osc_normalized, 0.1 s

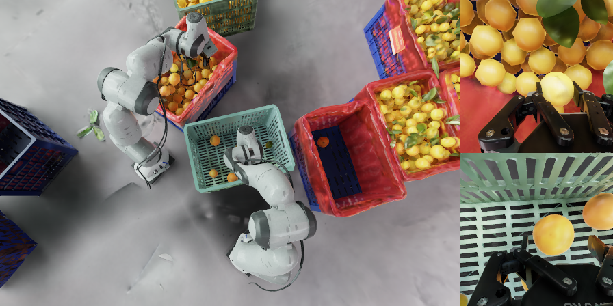R 303 -57 52, -27 -30 -92, -78 62 3, 87. L 598 487 179, 4 -6 -100, 78 63 -1, 46. Camera 127 -99 1350, 13 12 -98, 66 -75 0

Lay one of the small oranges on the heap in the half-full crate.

[-0.010, -0.011, -0.028, 0.000, 0.000, 0.000, -1.00, -0.002, -0.003, -0.034, 0.000, 0.000, 0.000, 0.85]
